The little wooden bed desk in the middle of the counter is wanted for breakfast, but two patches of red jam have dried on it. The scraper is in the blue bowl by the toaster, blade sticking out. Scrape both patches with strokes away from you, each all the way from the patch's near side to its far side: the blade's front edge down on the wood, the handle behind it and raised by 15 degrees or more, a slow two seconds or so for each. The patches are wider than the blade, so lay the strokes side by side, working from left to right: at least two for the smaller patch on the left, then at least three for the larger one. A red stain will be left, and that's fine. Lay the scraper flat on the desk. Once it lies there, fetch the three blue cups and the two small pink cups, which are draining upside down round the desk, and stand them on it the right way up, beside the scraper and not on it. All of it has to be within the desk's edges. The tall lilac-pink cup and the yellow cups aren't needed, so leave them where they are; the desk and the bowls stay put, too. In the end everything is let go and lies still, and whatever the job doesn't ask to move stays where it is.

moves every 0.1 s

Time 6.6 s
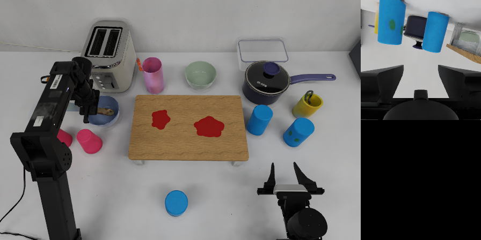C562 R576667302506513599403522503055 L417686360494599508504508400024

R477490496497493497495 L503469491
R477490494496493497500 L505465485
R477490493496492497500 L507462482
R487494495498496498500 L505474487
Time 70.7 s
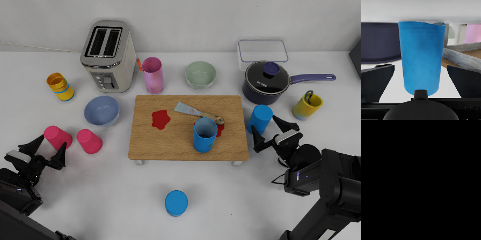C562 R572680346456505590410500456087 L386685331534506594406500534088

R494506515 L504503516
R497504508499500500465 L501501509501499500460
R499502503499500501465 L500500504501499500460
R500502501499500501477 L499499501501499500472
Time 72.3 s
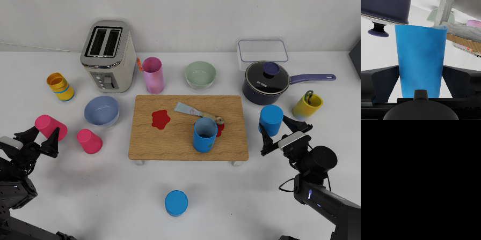C562 R570660336457504590413526458066 L390666336534502594406505534062

R486467477501500496490 L507474503500500494490
R493481487509500478490 L504485502492500473490
R498495495519499457490 L501493501484499453490
R501501500526498444490 L499499501479499441490
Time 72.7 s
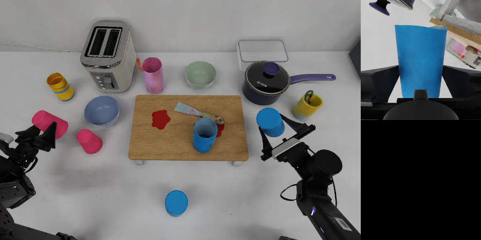C562 R568655332458505590428558463066 L392661337534501594415543530062

R500497500529497440490 L499499501478499439490
R500496500530497440490 L499498501478500438490
R500496500530497440490 L499498501478500438490
R500496500530497439490 L499498501478499438490
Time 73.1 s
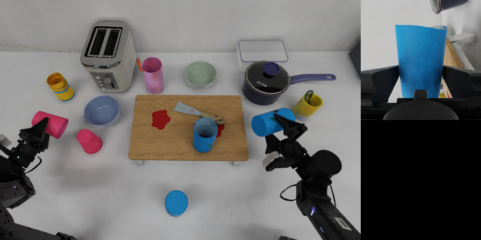C562 R568655332458506590481597485066 L392662337534501594463592512062

R500495500530497439490 L499498501478499438490
R500496500530497439490 L499498501478499438490
R500496500530497439490 L499497501479499438490
R500496500530497439490 L499498501479499438490
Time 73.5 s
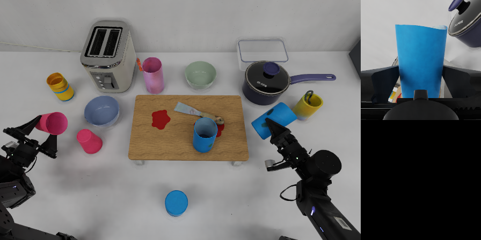C562 R568655332458506590552583519066 L392662337533502594538591485062

R500496500530498439490 L500498500479499438490
R501496501520499461490 L500498500487500461490
R501496501510499482490 L500498500494500483490
R500495500504499495490 L500498501499500496490
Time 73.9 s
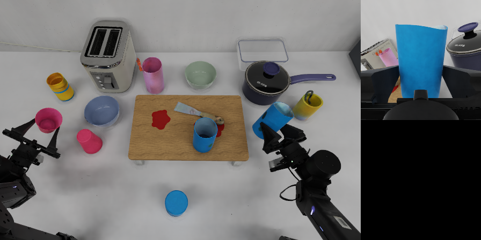C562 R567655332458506590584541536066 L392662337533501594579555471062

R500495500503500498490 L500498501
R500495500 L500498501
R501495500 L500498501
R501496500 L500498501
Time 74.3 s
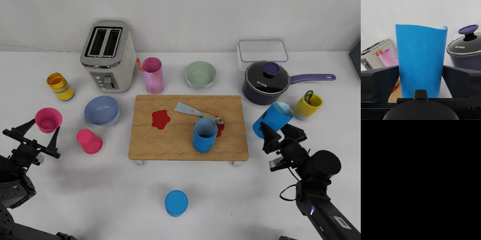C562 R567655332458505590584539537066 L392662337533501594579554471062

R500497500 L499498500
R500498500
hold
hold
R494498496501500498490 L513494499500501498490
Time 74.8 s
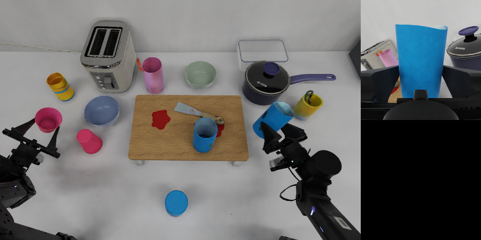C562 R567654332458504590584538538066 L392661337533501594579554471062

R488496491502500496490 L527488497499502495490
R486498490502500496490 L533488496499502494490
R487500491501501496490 L533492495497501493490
R488500491501501496490 L534494495497501492490
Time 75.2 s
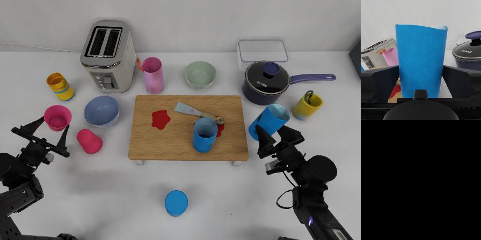C562 R563652328458503590586533539066 L403656335536499593581550470062

R487500491501501495490 L537494495497502491490
R492502494500501497490 L523498497497501494490
R492503495500501497490 L523500496497501494490
R490502494501501497490 L529501494496501493490
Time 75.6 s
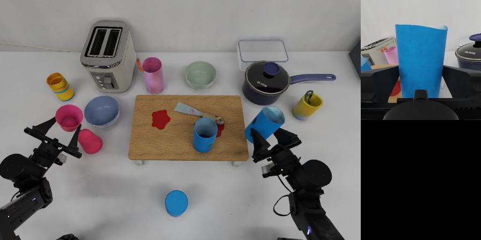C562 R559651326458503591588528539066 L414653334537498593583544467062

R487500493502500496490 L536500493497502492490
R488500493502500496490 L535501492497501492490
R488501493501501495490 L535502492496501492490
R489502493501501496490 L531501493497502493490
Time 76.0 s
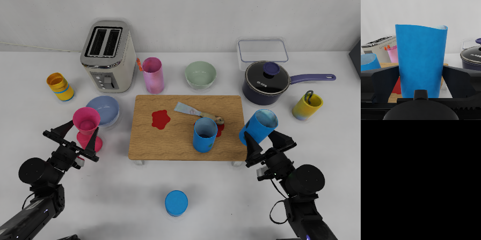C562 R554650323458502591589522541066 L429653331541497591586536463062

R488502494501501496490 L530502492496502493490
R487503493502501495490 L533502491496502493490
R490502495501501496490 L525502493497501494490
R490503497501501496490 L525504493496501494490
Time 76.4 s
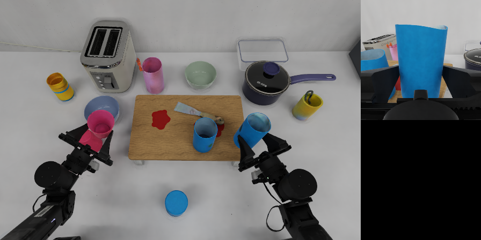C562 R549650320459502591590517541066 L441652328544496590586528458062

R487504498501500496490 L530502491496501493490
R490503498501500496490 L523501492497502495490
R491505501502501496490 L522503493497501495490
R488509504502501496490 L529504491496502494490
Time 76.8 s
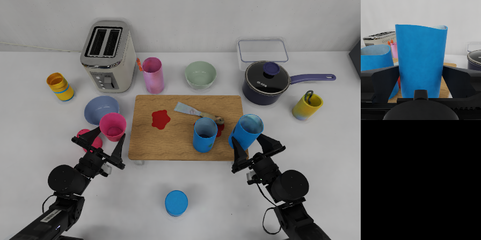C562 R544653320459503591591511541066 L452652325547496588587520455062

R488511505501500497490 L536504490496503493490
R490508506502500497490 L534503492496502493490
R495507504 L532506496496501494490
R498509501 L532508500496501494490
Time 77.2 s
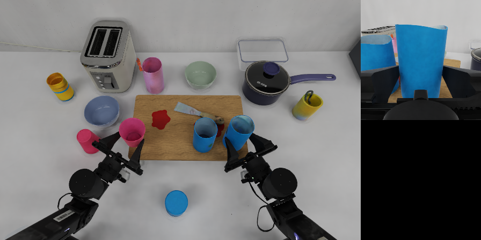C562 R541657322458504591591508541066 L466655322550498586586512450062

R500508499 L524510502498500495490
R500507499 L516512503499500496490
R500505500 L507511502
R500505500 L502510500
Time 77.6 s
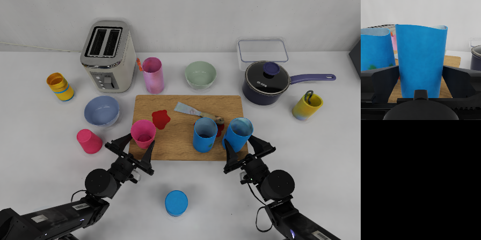C562 R541660322459504591591507541066 L472660323551499586586508450062

R500504500 L499508499
R500504500 L499509499
R500502499500500500523 L500505499501500500527
R500502499500500500523 L499502499500500500527
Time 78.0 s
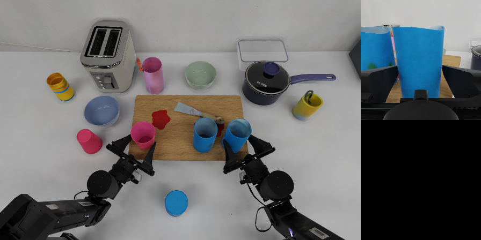C562 R541661322459503591591507541078 L472663323550497586586508450076

R500502499499500500516 L499501499500500500520
R500502500 L500503499
R500502500 L500503499
R500503500 L499502499
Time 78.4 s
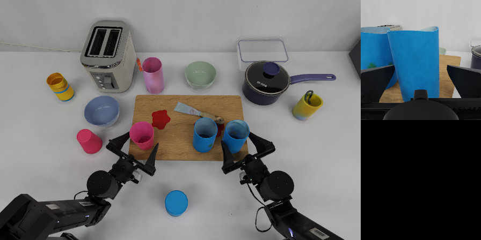C562 R541661322459503591591507541087 L472663323550497586586508450087

R500502500 L499502499
R502499497 L498499495
R503495494 L496495492
R504494493 L495492491
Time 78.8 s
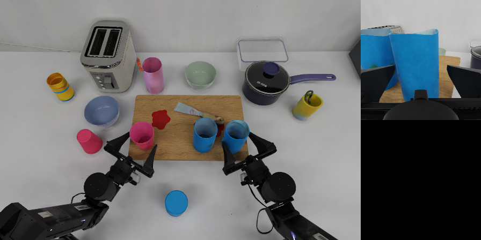C562 R541659321459502591591507541087 L471661321550496586586508450087

R504496493 L495494491
R504497493 L496495492
R503497493 L496496492
R503496493 L496496492
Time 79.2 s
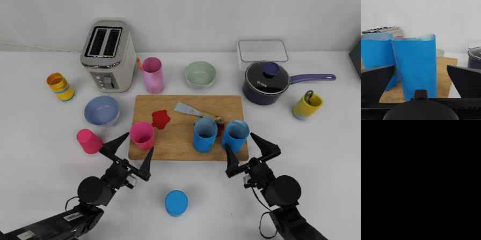C562 R543657318459502591591507540087 L469658318550496586586508450087

R503496493 L496496492
R503495492 L496495493
R503495492 L496495493
R504494492 L496495492
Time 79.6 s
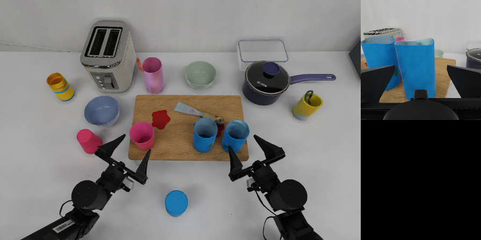C562 R545654315459502591591507540087 L467655315550496586586508450087

R504493492 L495496491
R505493492 L495496491
R505493491 L495495491
R505491489 L495493491
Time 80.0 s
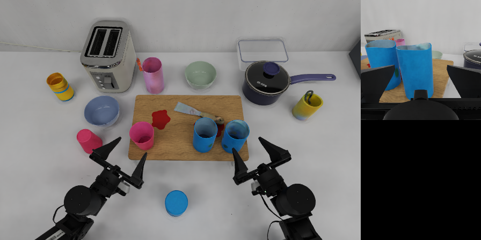C562 R547651312459502591591507540087 L465652311550496586586508450087

R505489488 L495491491
R502484486 L496487492
R498480485 L496482492
R498487490 L498488495
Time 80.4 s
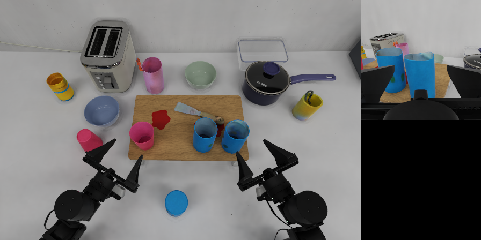C562 R547644307458502591591507542087 L463647308550496586586508450087

R500498497 L499496498
R501502500
L500496500
L500496500
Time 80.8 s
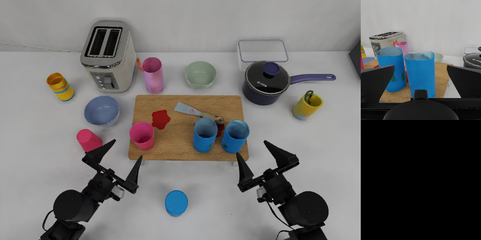C562 R547645306459503591591507541087 L463647308550498586586508450087

L500496500
L500496500
L500497500
hold
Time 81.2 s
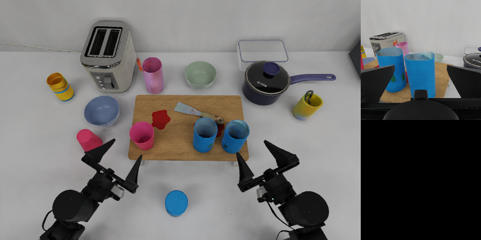C562 R547644306459503591591508541087 L463646308550497586586508450087

hold
hold
R496505490500500501500 L489507501
R492509480500499502500 L478513502501500502500
R495510486489500523500 L474519502500500504500
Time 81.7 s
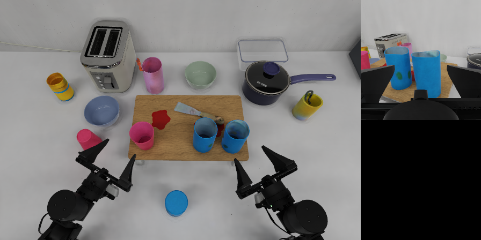C562 R545645302457501590590513543087 L457649309548497588587509452087

R500507496479502543500 L476518502500501504500
R501503500473502555500 L474517503500501504500
R500501500472501559500 L472517503500501504500
R500501500472501560500 L484510500512501524500
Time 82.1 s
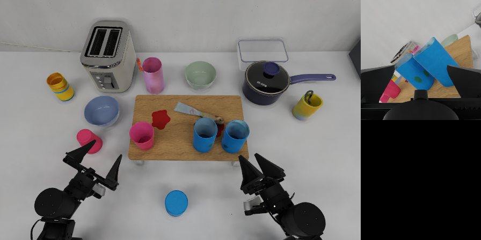C562 R545646301458502591561574527087 L446655311547500589587516454087

R500500500472501561500 L497504498523502543500
R500500500472501561500 L502501498530502555500
R500500500472501561500 L501501499532501558500
R500500500471501561500 L501501499533500559500
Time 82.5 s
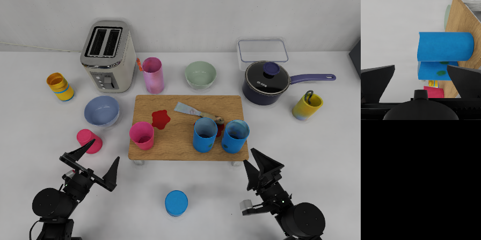C562 R545646301458502591502600499087 L446655310548500588563570466087

R500499500471501562500 L501501500533500559500
R500500500471501562500 L501501500533500560500
R500501501471501561500 L501501499533500560500
R500501501472501561500 L500501499533500560500
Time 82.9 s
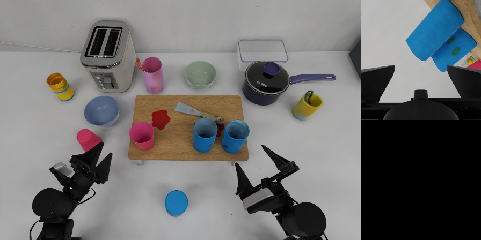C562 R546646301458502591435569469087 L446655310548500588498600501087

R499501500472501561500 L500501500533500560500
R490505494481499541500 L500501500532500560500
R482510488491498520500 L500500500532500560500
R478513485497498507500 L500500500533500559500
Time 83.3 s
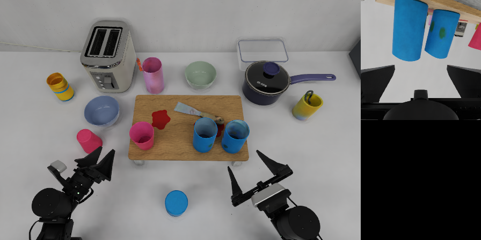C562 R541648299455502589412517456087 L446655310548500588434566536087

R480512485499499504500 L501500500533500559500
R479511483499499504500 L488507501521500541500
R478512480499498504500 L475516503508499522500
R479513477499498504500 L472520502500499510500
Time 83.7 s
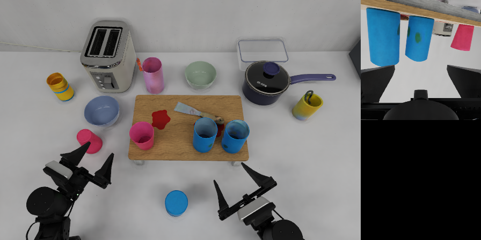C562 R531654290450503586414513450087 L439658312545503589411512544087

R481513475498499504500 L475518499499501506500
R485510480498500504500 L480513498500501505500
R487509479498500504500 L481514498500501504500
R486510474498499504500 L479515498500500505500
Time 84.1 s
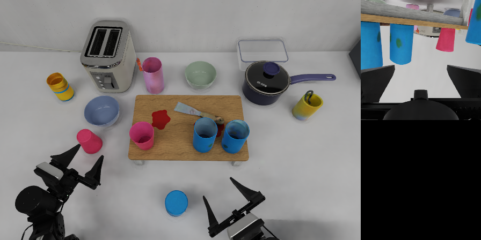C562 R523659281446503584416509446087 L429664312543507590410509543087

R489509478498499503500 L483513497500500504500
R491510479497499503500 L483513497500501504500
R488513475497499503500 L479516498499501504500
R489513478497499502500 L482514498500501504500
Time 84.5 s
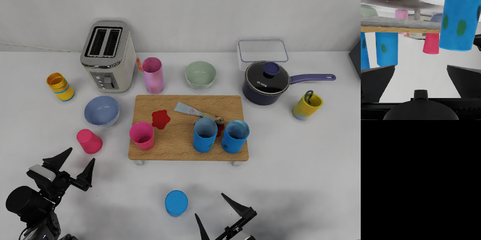C562 R518663272443505582418507443087 L422669312542510590409507541087

R488514482497500503500 L483514501501502505500
R484518482496500503500 L481519504500502505500
R487514486497500503500 L486515503500501504500
R487512491496501504500 L489514504501502503500
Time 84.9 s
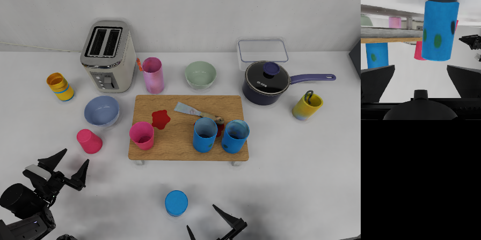C562 R512670265443508581419504442087 L414676313542513590409504542087

R486514494497501503500 L490514505501502503500
R485515494497500501500 L490515506500501503500
R490510495 L494510503
R492509499 L499508504
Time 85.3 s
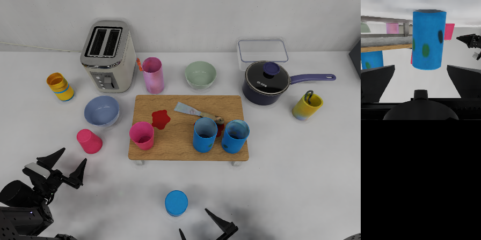C562 R507675263443509582418502443087 L410681316542515590409501542087

R493509502 L502507504
R493507503 L502507505
R494505503 L501506505
R495505503 L502505504
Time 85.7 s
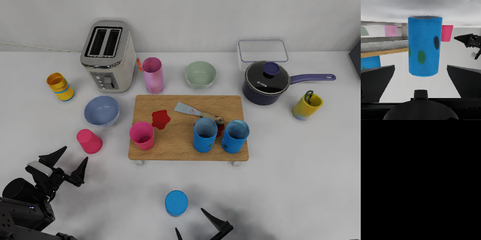C562 R504677264443509581418500443087 L410683318542514589410500543087

R495506503500500499500 L502505503
R496507503 L502506503
R497506502 L502506503499501500500
R499503501 L502504501
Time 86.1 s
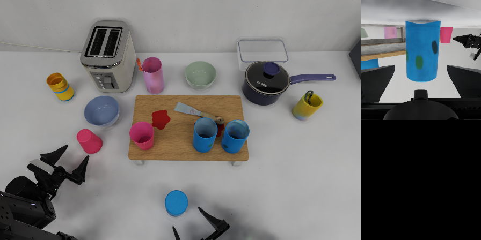C562 R503679265443510582418500443087 L410684319543514589410499543087

L503503499
R501502501 L503503498
R501502501 L503503498
R501502500 L502503498
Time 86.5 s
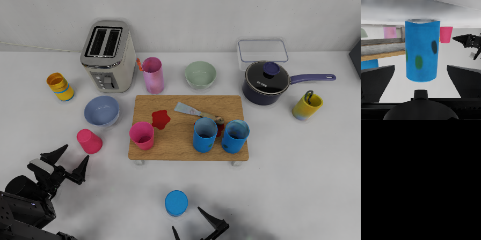C562 R503679265443510582418500443087 L410684320543515589410499543087

R501502500 L502503498
L502503498
L502502499
hold
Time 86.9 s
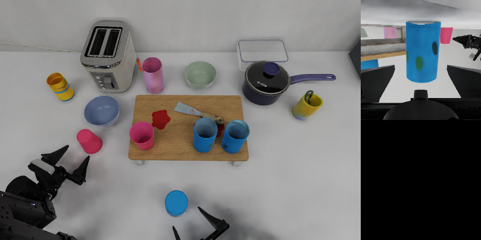C562 R503679265443510582418501443087 L410684319543515589410500543087

hold
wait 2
R493502510 L506502511
R485505520 L511505523
R481504522 L511503528
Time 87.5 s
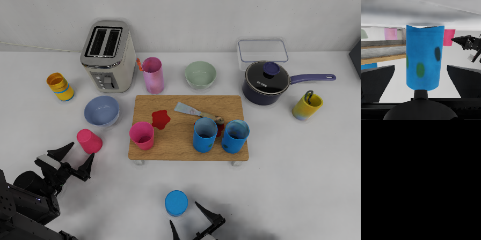C562 R500681270444510582417502444087 L414687324544516588411501545087

R482502520 L509501526
R486502516 L507500521
R489502513 L505501517
R494501506500499500465 L502500510500499499461
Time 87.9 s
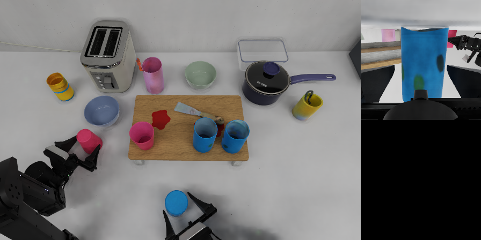C562 R495682276444510582418501443081 L417688331544516589410500544082

R498500501500499500465 L500499504500499499461
R500500500500500500478 L499498501501499500474
R500500500500500500486 L499498501501499500486
R500500500500500500486 L500498501501500500486
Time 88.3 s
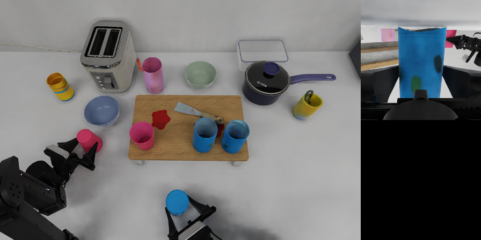C562 R495682277443510582418501443067 L417687332543516589410500543064

R500500500500500500486 L500499501500500500486
R500496500 L500492501
R500492500 L500485501
R500488500 L502476494503502501490
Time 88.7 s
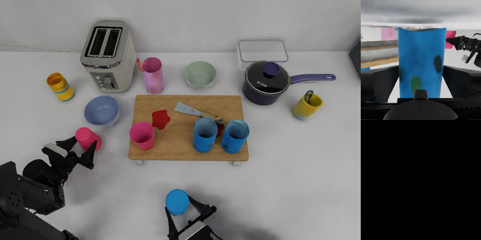C562 R495679277443510582418501443067 L417683332543515589410499543064

R500487499 L504473486504503502490
R499482503499501502490 L510474482508508504490
R499478507498503506490 L515478483511511506490
R499478511497505510490 L518482490513513508490
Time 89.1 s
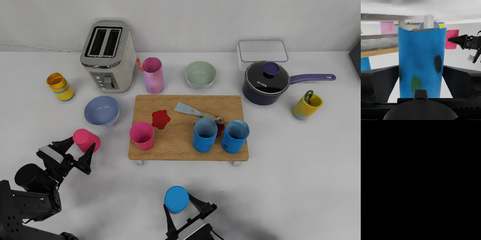C562 R494672278444508583417496444067 L421674326551508586415491551064

R500481513497506512490 L518481496515513510490
R500483514497507514490 L517484502515513510490
R500482514496507515490 L517486506515513510490
R499482514496506515490 L517488510515512509490
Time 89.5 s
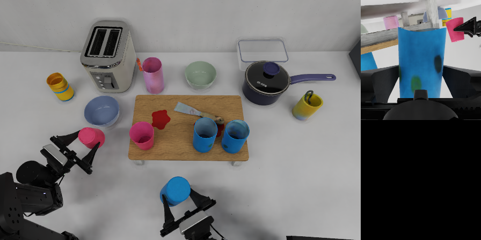C562 R494666283450503587415480451067 L427669328564500577426472561064

R500483514497506515490 L518489512515512509490
R500485513497506514490 L519485514513511508490
R500486511498505513490 L519483514510508507490
R500490509498504510490 L515485512507506505490
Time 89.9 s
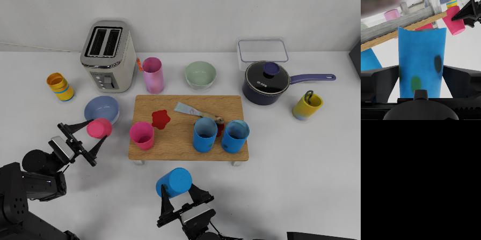C562 R493660288456498590416466458067 L435663332574495567438455565064

R500492507498503508490 L510488509503502502490
R500494506499503506490 L507489507
R500495505499502505490 L506489506
R500496504499502504490 L504491507
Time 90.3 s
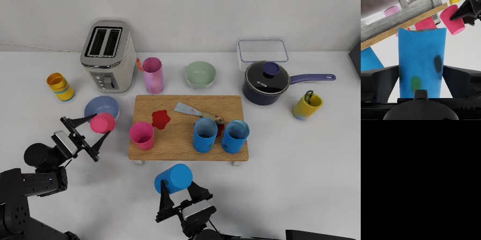C562 R493658290459496591417460461067 L438659334575495566440453565064

R500496503499502504490 L503493506
R500497503499502503490 L502494505
R500497503499501503490 L502494505499499500490
R500498503499501503490 L502494505
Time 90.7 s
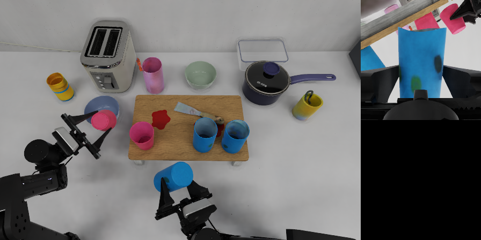C562 R494657291461495592418456463067 L439657336575495566440453565064

R500498503 L502495505
R500498502491500523490 L501497503517497515490
R500499501482498544490 L500498502534496531490
R500500500476497558490 L499499502545496541490
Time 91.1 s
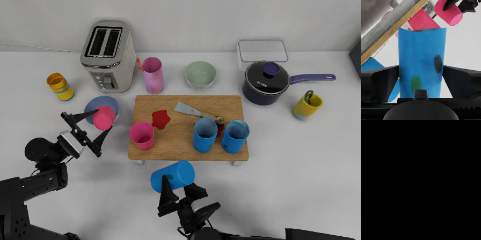C562 R494657291462494592438427470067 L440655336575495566452426548064

R500500500474496561490 L499500501548496544490
R500500500474496562490 L499501501549496544490
R500500500474496561490 L499501501549496544490
R500500501474496561490 L499501501549496544490
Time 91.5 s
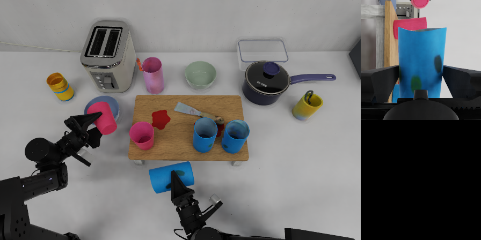C562 R494657291462494592509400498067 L440655336575495566501400491064

R500501501474496561490 L499501501549496544490
R499501500474496561490 L499501501549496544490
R499501500474496561490 L499500501549496545490
R500501500484497540490 L499500501532497529490
